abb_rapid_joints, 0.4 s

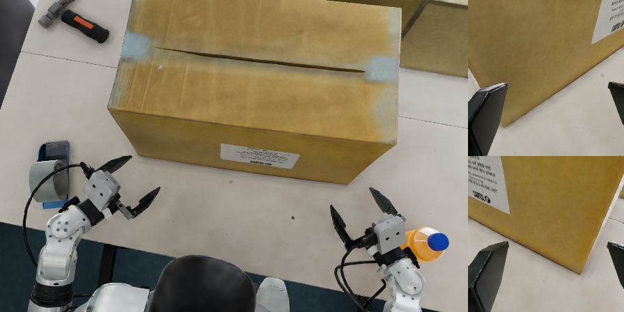R joints 14 -46 -24 -23 43 23 42, 273 -207 118, 77 59 -24, 61 -79 1, 82. L joints 23 42 40 -40 -42 33 -41, 232 206 125, 80 -52 -29, -56 -83 -3, 82. Camera 78 -15 919, 28 6 -96, 22 -98 0
T_ROB_R: MoveAbsJ [13.9,-45.6,-24.4,-23.3,43.5,22.9,42.5], vmax, fine, tool0;
T_ROB_R: g_MoveTo 81.8;
T_ROB_L: MoveAbsJ [23.3,41.7,39.5,-40.2,-42.1,33.2,-41.2], vmax, fine, tool0;
T_ROB_L: g_MoveTo 81.8;

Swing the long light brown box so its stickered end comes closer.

T_ROB_R: MoveAbsJ [5.4,-56.1,-33.3,-24.2,57.6,37.8,39.0], vmax, fine, tool0;
T_ROB_L: MoveAbsJ [13.2,58.1,51.2,-24.5,-55.9,40.5,-51.1], vmax, fine, tool0;
